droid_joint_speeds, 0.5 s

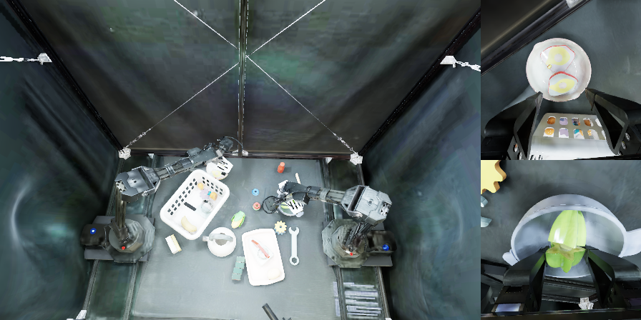R joints -32 7 35 -12 58 -47, 177 -252 36, 7 -25 -97, 92 39 -3, 45. L joints 38 24 -3 11 59 -29, 320 106 83, 23 -4 -97, -47 -88 -7, 60. Camera -228 1 1248, 45 0 -89, 2 -100 1

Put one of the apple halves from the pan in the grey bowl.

[0.01, 0.01, -0.01, 0.01, 0.00, -0.01, 0.31, 0.00, 0.00, 0.00, 0.00, 0.00, 0.00, 0.00]
